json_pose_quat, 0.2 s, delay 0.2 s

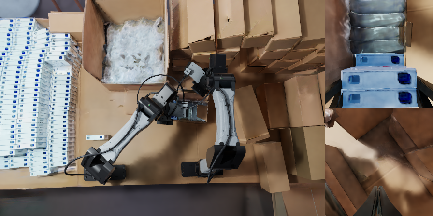R 392 -200 172, 23 32 -92, 80 -60 -1, 3. L 280 -90 146, 4 -37 -93, -99 9 -8, 85. Camera 170 -47 1101, 12 -1 -99, -4 -100 0
{"right": {"position": [0.392, -0.200, 0.172], "rotation": [0.097, -0.877, -0.435, -0.178], "gripper": 0.003}, "left": {"position": [0.280, -0.090, 0.146], "rotation": [0.110, 0.656, -0.731, 0.156], "gripper": 0.085}}

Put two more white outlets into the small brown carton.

{"right": {"position": [0.392, -0.200, 0.171], "rotation": [0.096, -0.878, -0.435, -0.177]}, "left": {"position": [0.282, -0.084, 0.134], "rotation": [0.162, 0.650, -0.727, 0.152], "gripper": 0.070}}
